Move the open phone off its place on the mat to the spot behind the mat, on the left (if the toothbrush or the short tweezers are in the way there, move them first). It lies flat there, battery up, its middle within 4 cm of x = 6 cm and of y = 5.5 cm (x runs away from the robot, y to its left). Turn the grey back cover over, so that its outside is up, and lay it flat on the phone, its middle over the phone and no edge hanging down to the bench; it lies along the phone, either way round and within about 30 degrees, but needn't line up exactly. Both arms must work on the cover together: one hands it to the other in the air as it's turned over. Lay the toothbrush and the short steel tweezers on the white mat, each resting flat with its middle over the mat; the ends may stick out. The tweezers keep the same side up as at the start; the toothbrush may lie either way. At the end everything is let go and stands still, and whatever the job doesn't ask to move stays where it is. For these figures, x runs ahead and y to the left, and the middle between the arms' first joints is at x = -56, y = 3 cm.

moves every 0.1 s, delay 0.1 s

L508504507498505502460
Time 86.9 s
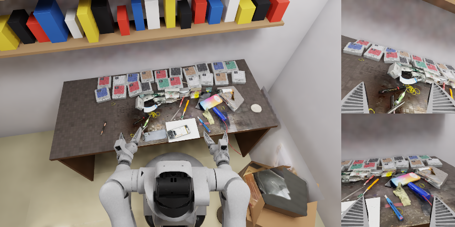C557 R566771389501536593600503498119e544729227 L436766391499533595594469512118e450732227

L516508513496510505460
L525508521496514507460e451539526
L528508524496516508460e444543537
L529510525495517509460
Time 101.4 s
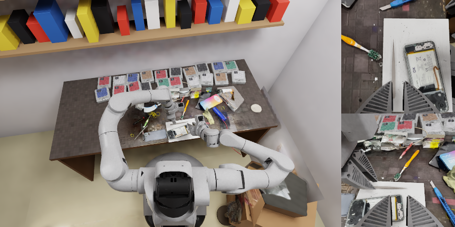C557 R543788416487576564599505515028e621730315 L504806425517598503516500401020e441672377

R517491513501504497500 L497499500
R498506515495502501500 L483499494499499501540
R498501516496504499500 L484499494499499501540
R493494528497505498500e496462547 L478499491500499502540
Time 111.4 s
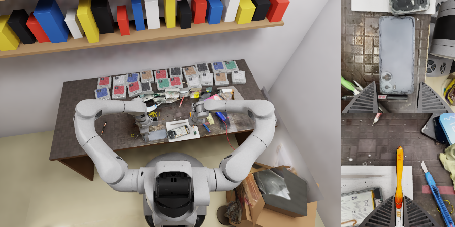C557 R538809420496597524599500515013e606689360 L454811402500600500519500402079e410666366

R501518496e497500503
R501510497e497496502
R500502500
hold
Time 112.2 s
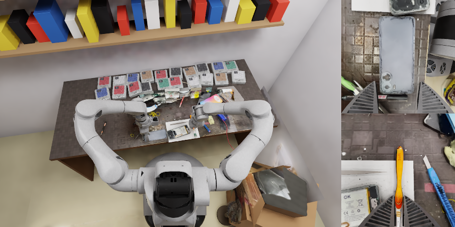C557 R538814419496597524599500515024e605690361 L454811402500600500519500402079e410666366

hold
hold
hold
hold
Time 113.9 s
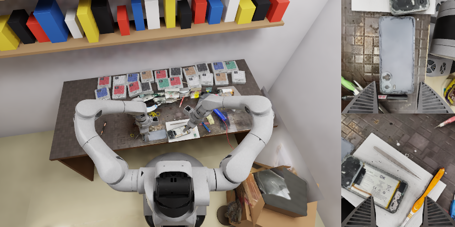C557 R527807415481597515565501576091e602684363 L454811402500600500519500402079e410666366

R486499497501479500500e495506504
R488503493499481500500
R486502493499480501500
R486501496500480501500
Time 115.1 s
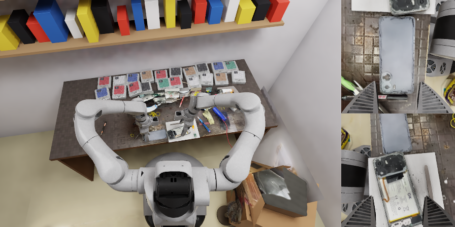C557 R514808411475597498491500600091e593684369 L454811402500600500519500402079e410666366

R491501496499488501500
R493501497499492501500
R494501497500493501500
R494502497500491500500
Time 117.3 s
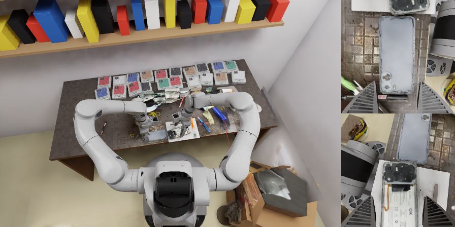C557 R510810409475596491466500594091e588686371 L454811402500600500519500402079e410666366

R501507501
R501507500
R502507501
R502507501
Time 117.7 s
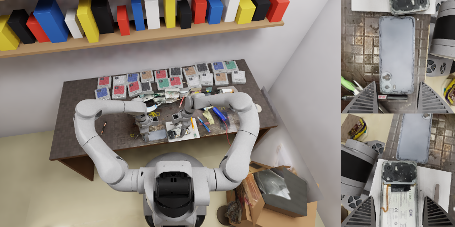C557 R510813410475596491466500594091e588687372 L454811402500600500519500402079e410666366

R501507501
R501506500
R502505500
R502504501
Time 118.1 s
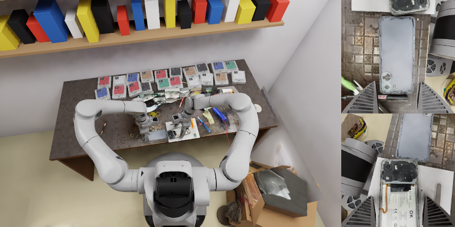C557 R510814410475596491466500594091e588689372 L454811402500600500519500402079e410666366

R501503501
R501503500
R501504500
R501504500
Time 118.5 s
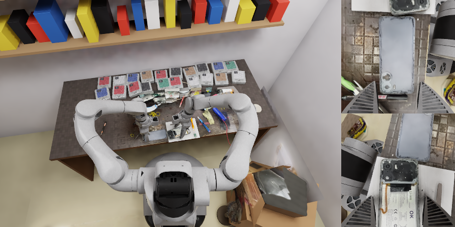C557 R510815410475596491466500594091e588689372 L454811402500600500519500402079e410666366

R501504501
R500500500
R500500500
hold
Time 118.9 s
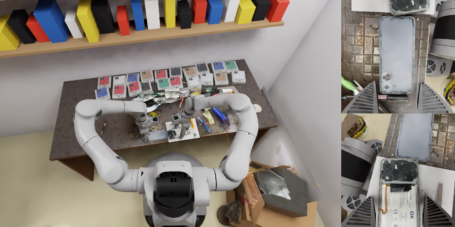C557 R509816410475596491466500594091e588689372 L454811402500600500519500402079e410666366

hold
R501498500
R501495500
R501495500500500500466
R501497501500501500466
R501499501500501500483
R501499501500501500485
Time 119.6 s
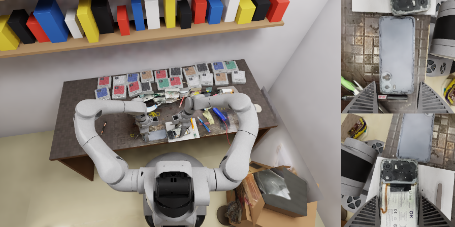C557 R510815409475596491466500594073e588688372 L454811402500600500519500402079e410666366

R501499501500500500485
R500499501500500500485
R500491501
R500484501
R500478501
R500475502
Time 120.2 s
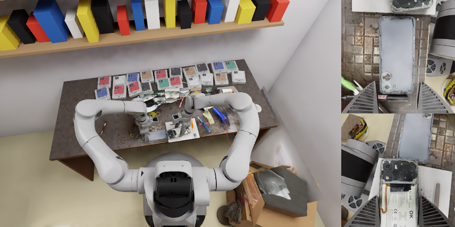C557 R510810409476596490466501594073e588686371 L454811402500600500519500402079e410666366

R499483502
R499493502
hold
hold
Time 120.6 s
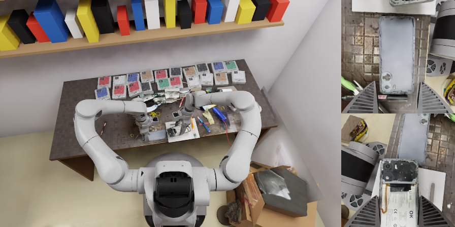C557 R510806410475596491466500594073e588684371 L454811402500600500519500402079e410666366

R495499514500504500490
R491498529500508500490
R493501525500507500490
R494503524500507499490
R492502529500508499490
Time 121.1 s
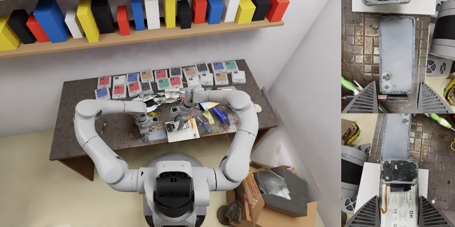C557 R507805420475597494476500597073e584687373 L454811402500600500519500402079e410666366

R490501533500509500490
R490502532500509500490e479522507
R490503533500509500490e476524506
R492505532499509499490
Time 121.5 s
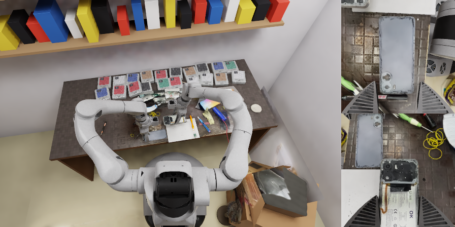C557 R503804435474596498488499599073e575693376 L454811402500600500519500402079e410666366

R491505533499509499490
R489504531500509500490
R490506525500508500490
R493505513499504500490
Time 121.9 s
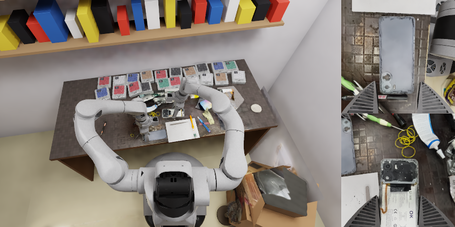C557 R501805448474597501501499600073e564700377 L454811402500600500519500402079e410666366

R495510507499502500490
R496514506
R496515505500501500490
R496510502
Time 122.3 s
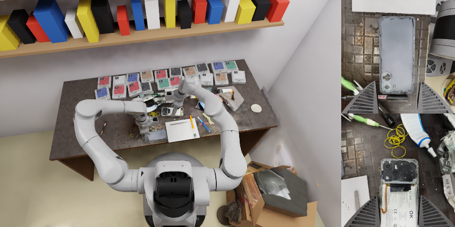C557 R500809451474597501504500600073e557706377 L454811402500600500519500402079e410666366

R497509500
R498509499
R499509498
R499508499
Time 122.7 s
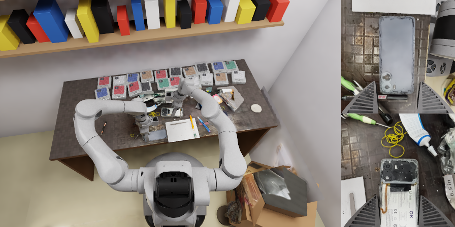C557 R499811451474597501504500600073e555709376 L454811402500600500519500402079e410666366

R500508500
R499508499
R500508498
R500506498
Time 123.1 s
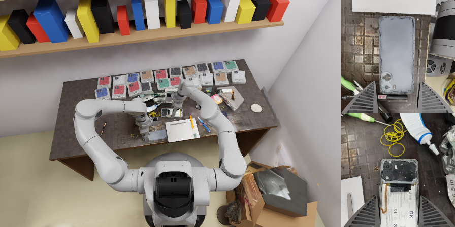C557 R499814451474597501504500600073e554711375 L454811402500600500519500402079e410666366

R500504499
R500502500
R500502500501500500514
R500502500501500500507
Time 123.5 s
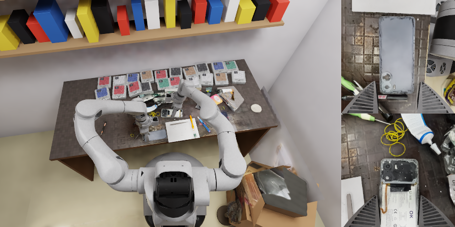C557 R499815451474597501504500600074e554712375 L454811402500600500519500402079e410666366

R501500500500500500505e500502500
hold
R501503498
R501502499
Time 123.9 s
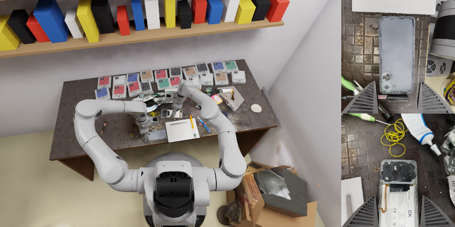C557 R498814451474597501504500600080e554712375 L454811402500600500519500402079e410666366

hold
hold
hold
hold
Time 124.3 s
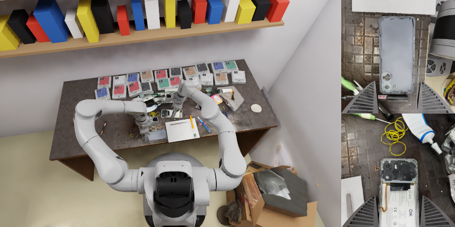C557 R499815451474597501504500600080e554712375 L454811402500600500519500402079e410666366

hold
hold
L500502500
L500505500
L499507501
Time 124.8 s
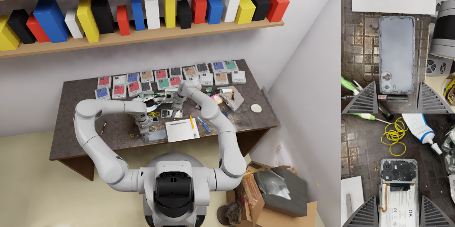C557 R499815451474597501504500600080e554712375 L454812402500600500520500402079e410666367

L499506501
L499506501
L499507501
L499506501
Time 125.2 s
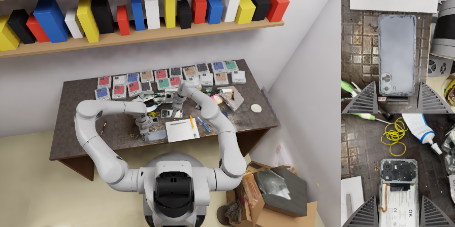C557 R499815451474597501504500600080e554712375 L454814402500600500520500402079e411668367

L499504501
L500503501
L500502501
L500502500
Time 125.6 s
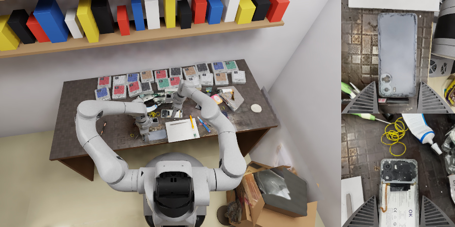C557 R499815451474597501504500600080e554712375 L454815402500600500520500402079e411668367

L500502501
L500503500
L500503500
L500502501
L500502501
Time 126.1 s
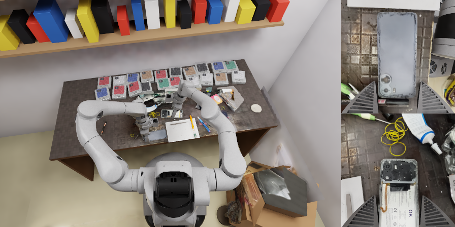C557 R499815451474597501504500600080e554712375 L454816402500600500520500402079e411669368

L500502501
L499503500
L499503501
L500502500
L500500500
hold
L500499500
L500498499
hold
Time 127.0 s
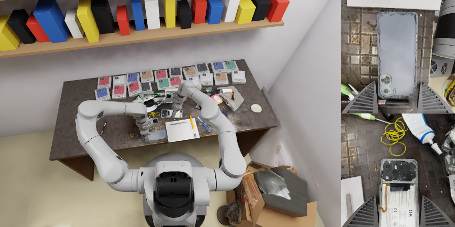C557 R499815451474597501504500600080e554712375 L454816402500600500519500402079e411669368

L499500500
L499501500
L499501500500500500495
L499501499500500500495
L500501500500500500495
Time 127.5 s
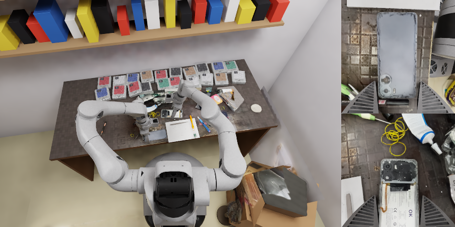C557 R499815451474597501504500600080e554712375 L454816402500600500519500402074e411669368

L500501500500500500495
L500500500500500500495
L500500500500500500495
L500500500500500500495
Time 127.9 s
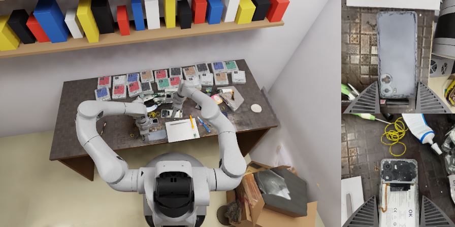C557 R499815451474597501504500600080e554712375 L454816402500600500519500402070e411669368

L500500500500500500495
L500500500500500500495
L500500500500500500495
L500494500500500500509
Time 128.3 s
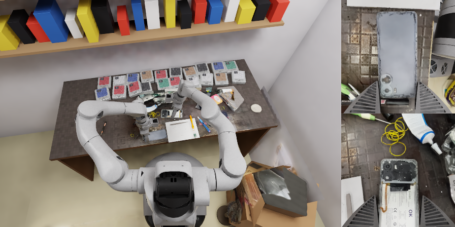C557 R499815451474597501504500600080e554712375 L454816402500600500519500402069e411668367

L500489500
L500484499
L501483499
L501489500
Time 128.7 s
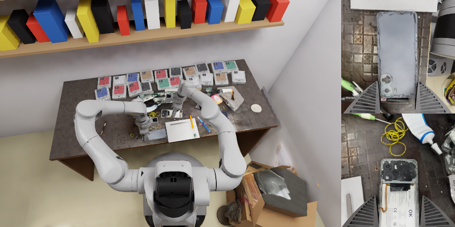C557 R499815451474597501504500600080e554712375 L454811402500600500519500402069e410666367

L500495499
L500498498
hold
hold
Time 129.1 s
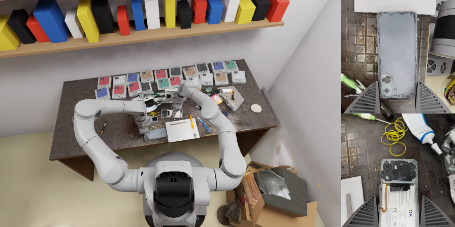C557 R499815451474597501504500600080e554712375 L454810402500600500519501402069e410665366

hold
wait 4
L503500496500493500507
L506500492500487500500
L505503489500483501500
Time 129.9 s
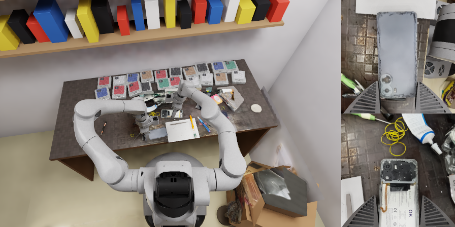C557 R499815451474597501504500600080e554712375 L456809400501600500528500404069e409666366

L505503488500482501500
L504504487499481501500
L505503489500481500500e503499502
L506502491501481500500e504495501
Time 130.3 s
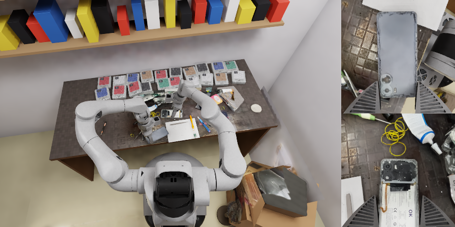C557 R499815451474597501504500600080e554712375 L458810393500600498553499415069e409669366

L510498496502482500500
L509499494501482500500
L508501492501481500500
L508502492501481501500
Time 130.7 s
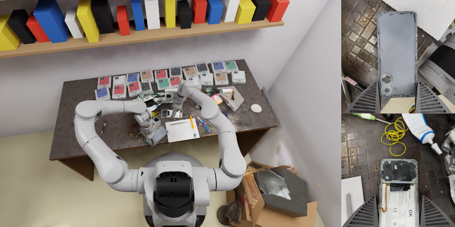C557 R499815451474597501504500600080e554712375 L462810389501600499574499433069e409668366

L509503492501481501500
L509506491501481500500
L508509490501481500500
L507511489500481500500
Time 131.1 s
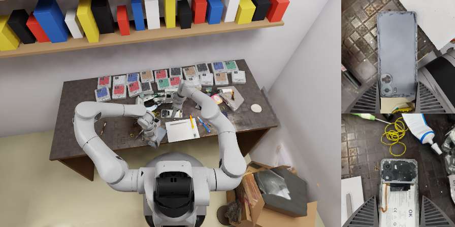C557 R499815451474597501504500600080e554712375 L466812385500600500589500455069e409669366

L508511488500481500500
L506510489500483500500e509497504
L505510489500485501500e513494505
L505502501502492501500
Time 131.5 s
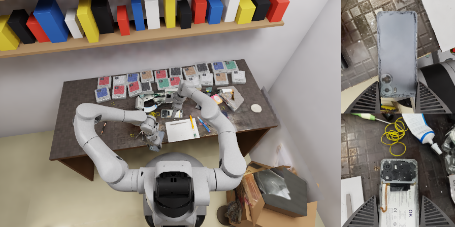C557 R499815451474597501504500600080e554712375 L469816380501600499598499478069e409671367

hold
L499501500500500500516
L498501500500500500516
L498501500500500500511
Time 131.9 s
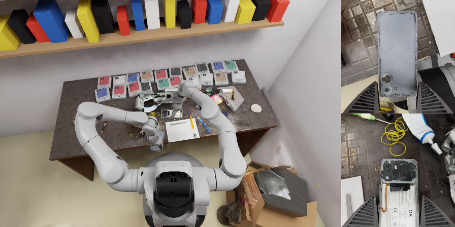C557 R499815451474597501504500600080e554712375 L469816380500600500598500480082e410670368

L499500501
hold
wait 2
L500504499
L499508497
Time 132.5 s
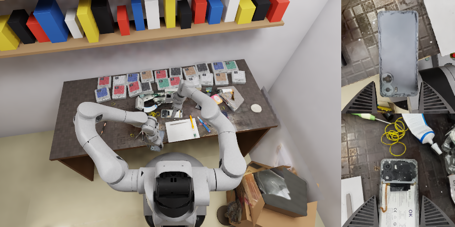C557 R499815451474597501504500600080e554712375 L469816380500600500598500480084e411670368

L500507497e507498503
L501503498e508496503
L502499501500499500495
L501499500500499500495
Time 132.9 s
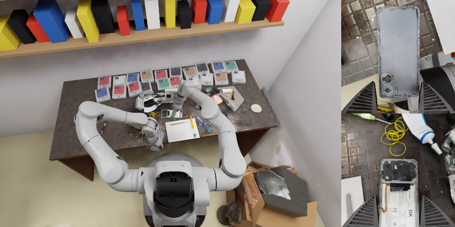C557 R499815451474597501504500600080e554712375 L469818380501600500598499480083e412670368

L500500500500500500493
L500500500500500500493
L500500500500500500493
L500500500500500500493
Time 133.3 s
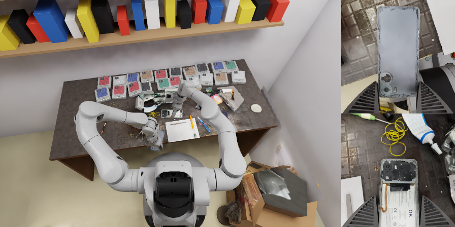C557 R499815451474597501504500600080e554712375 L469818380501600500598499480074e412670368

L500500500500500500493
L500500500500500500495
L500500500500500500507
L501485501501500499500
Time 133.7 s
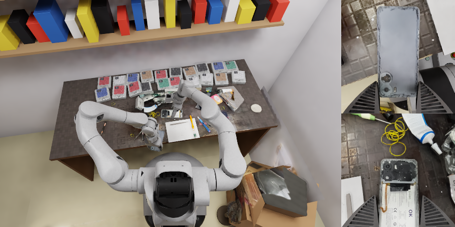C557 R499815451474597501504500600080e554712375 L469818380501600500598499480073e411668368

L502470502501501497500
L501475502501501497500
R500483500 L505479507504502491500
R500467499499500501500 L510479508506504485500e467489471
